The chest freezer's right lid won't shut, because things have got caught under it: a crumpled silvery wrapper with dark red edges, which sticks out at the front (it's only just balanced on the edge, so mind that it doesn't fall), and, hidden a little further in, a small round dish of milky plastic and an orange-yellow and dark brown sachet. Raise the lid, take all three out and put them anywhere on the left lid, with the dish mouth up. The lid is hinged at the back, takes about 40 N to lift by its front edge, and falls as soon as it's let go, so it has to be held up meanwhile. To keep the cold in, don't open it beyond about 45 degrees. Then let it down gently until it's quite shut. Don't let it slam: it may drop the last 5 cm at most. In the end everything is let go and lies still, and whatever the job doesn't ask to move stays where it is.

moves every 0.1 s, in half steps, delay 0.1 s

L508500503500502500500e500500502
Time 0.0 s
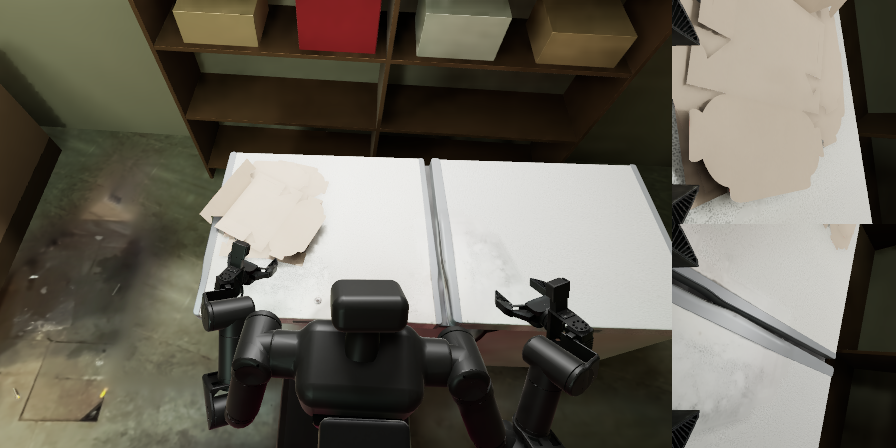C561 R629763351475559577595499532108e611770247 L444797389529559576593500464108e438786269

L530502512501506496500e501504510
L562502526505514491500e503508518
L596502535506522487500e504510528
L627498539508528485500e506514540
L655492539510532482500e509514547
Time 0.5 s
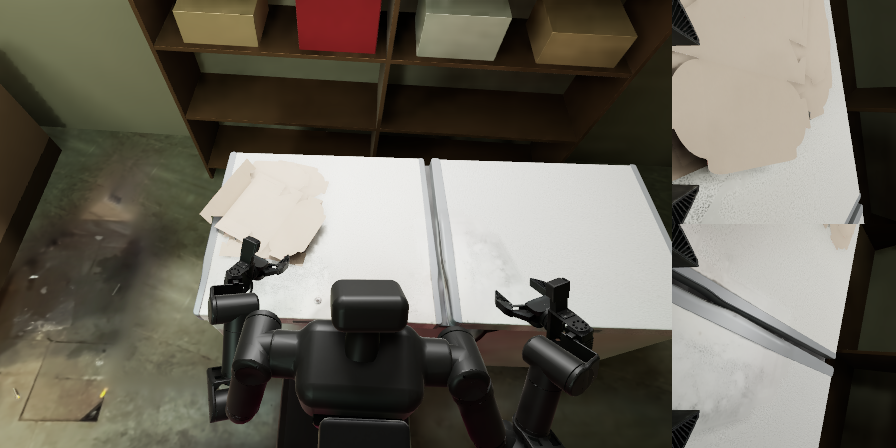C561 R629763351475559577595499532108e611770247 L461798395544553573587495451108e439787274

L678488533509536481500e510514553
L697482523509540479500e511514561
L711474507511544476500e511512563
L718470487509546477500e513510565
L720472467507546479500e513506567
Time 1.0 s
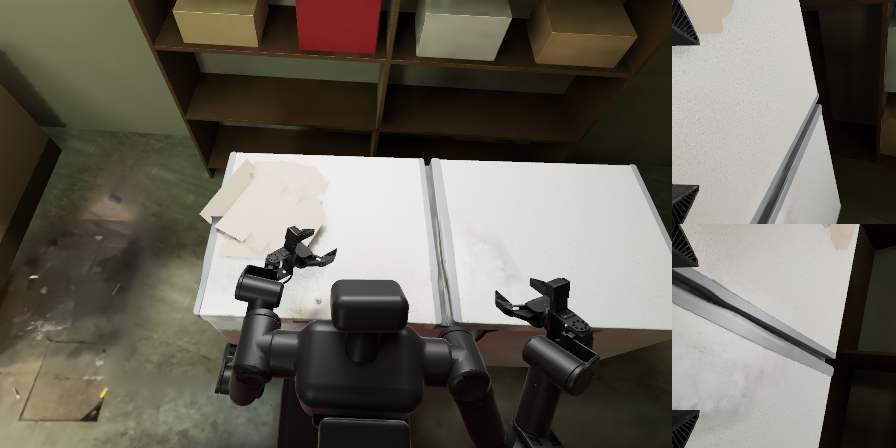C561 R629763351475559577595499532108e611770247 L511792399576535555563485424108e442790288

L715472446505544479500e511504567
L702480425503544481500e511500565
L685488409502542484500e511498563
L665500398498540488500e511494561
L644512391495538493500e510492559
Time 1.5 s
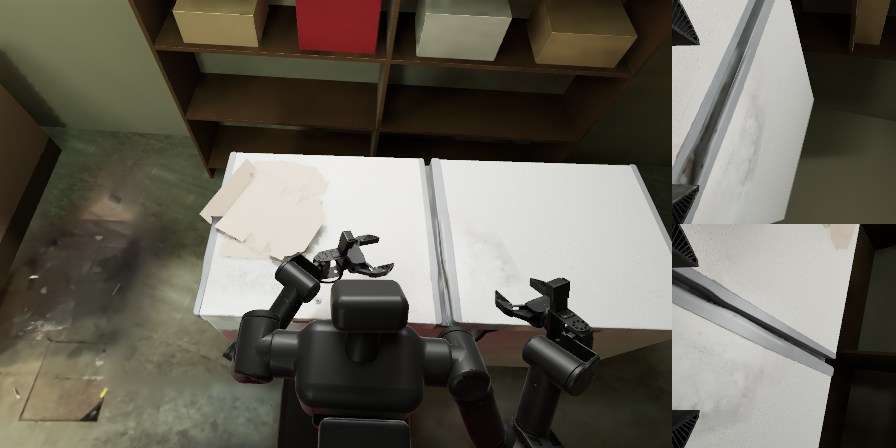C561 R629763351475559577595499532108e611770247 L560787380595519524528479406108e445791303

L620522392495534495500e508490555
L599532397494528499500e505490550
L577542404492524503500e504488544
L558542413494520503500e503490538
L540544428495516505500e501490532
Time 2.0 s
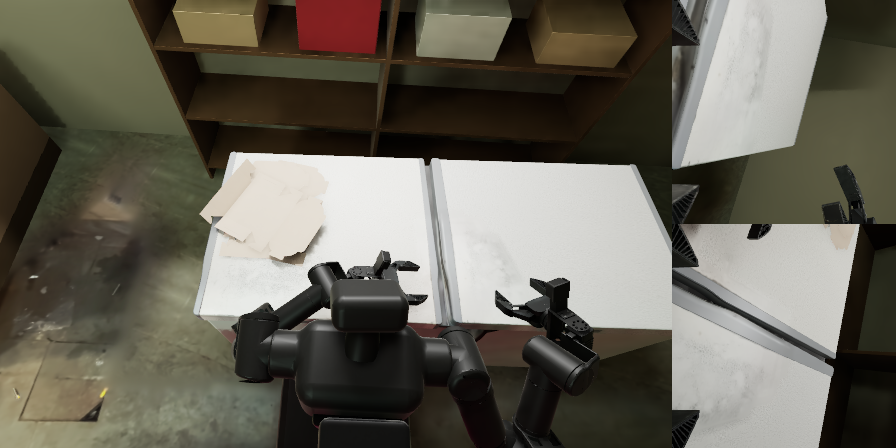C561 R629763351475559577595499532108e611770247 L584794356599517501505473404108e446788315

L528542442495512505500e500492526
L517532461497508505500e501494520
L509524477499506504500e500496512
L503510492e501498506
hold
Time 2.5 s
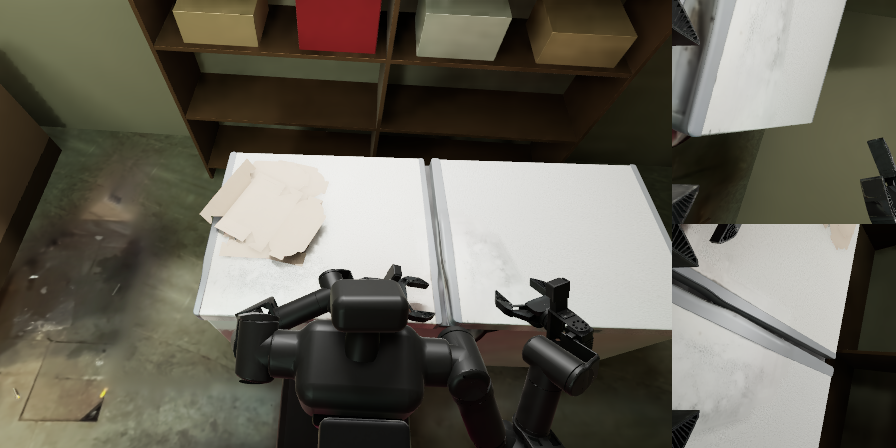C561 R629763351475559577595499532108e611770247 L588800347598520493500470405108e446787319

hold
hold
hold
R503510494503498492500 L500502500500500500460
R508518487508494483500 L502504498500500500460
R504518487505496491500 L502504498500500500460
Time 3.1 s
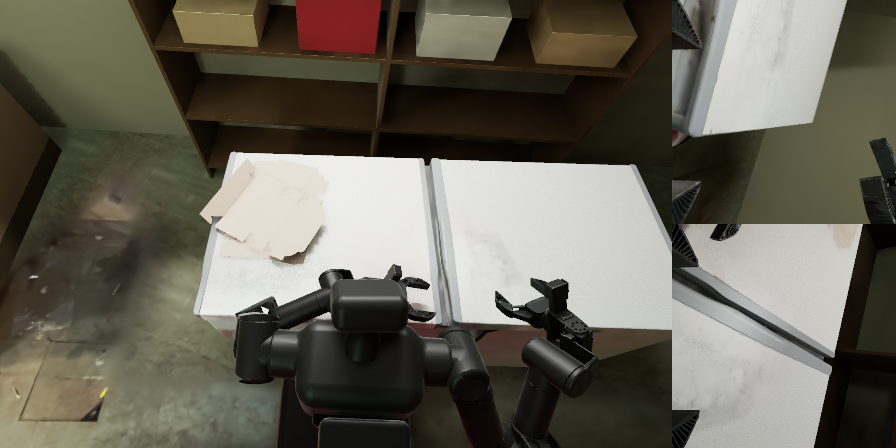C561 R630763350477558578593491535108e607771245 L588800347598520493500470405088e447787319

R506522487503498492500 L502502500500500500460
R508522487506494483500 L502502500500500500460
R510530482508494483500 L502504500500500500460
R508524487505496489500 L502502498500500500460
R508524485505498489500e463486467 L502502498500500500465
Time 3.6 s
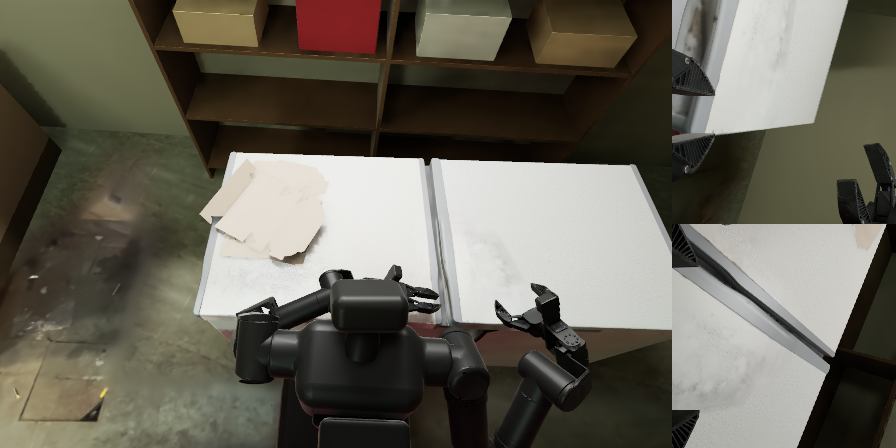C561 R632768347480556580590478538108e595772238 L588801347598520493500470405023e447787319

R508524485508494483500e458482463 L502502500502500500478e495494511
R509532479506494483500 L502502500502500500492e496494513
R508526485503498490500 L500506502
R508522487505496489500 L500506500
R508524485508494483500e474476471 L500504500
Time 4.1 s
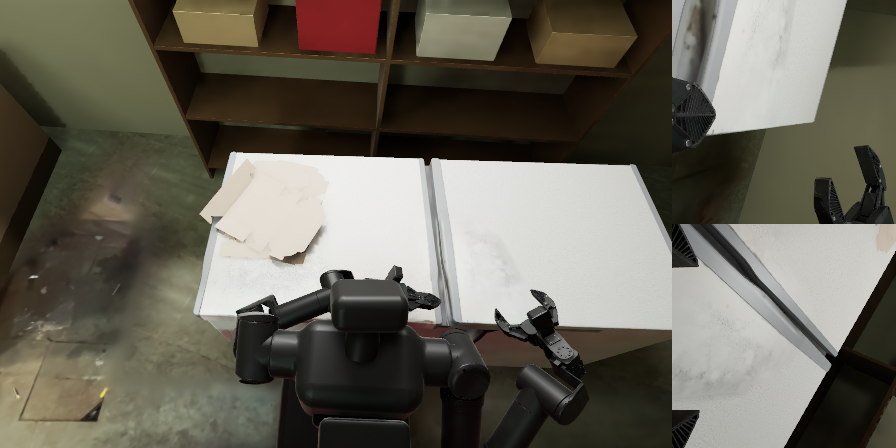C561 R633773344484553583583463540108e586769232 L588802346598520493499471404000e446786321

R512530482508494483500e475468463 L502504500
R505528481503496490500 L500504502
R508524485504496487500 L502504500
R508524485508494483500e492468473 L502504500
R510530482508494483500e499458466 L502504500
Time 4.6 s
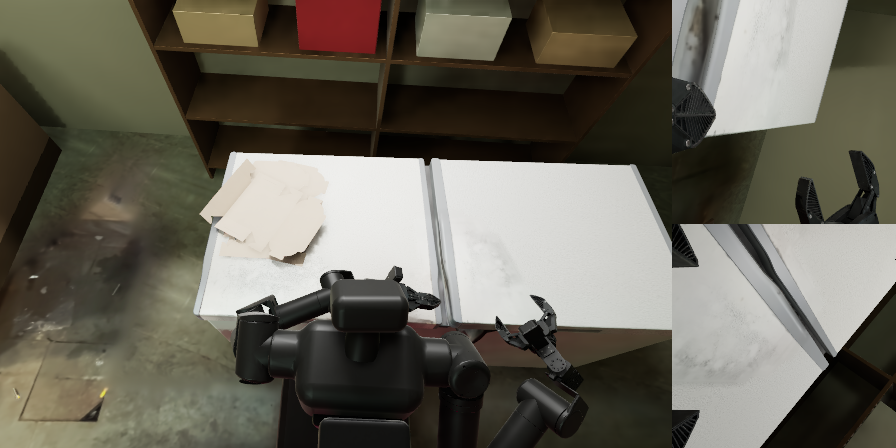C561 R636777341488548587574446540108e582765227 L589802347598520493499471404000e446786321

R505528481501496490500 Le497496510
R506526483502496488500 L502502498e497494510
R508522485508494483500e506476483 L500506500
R512528482508494483500e512470482 L500506502502500502500
R508528483502496488500 L502504500
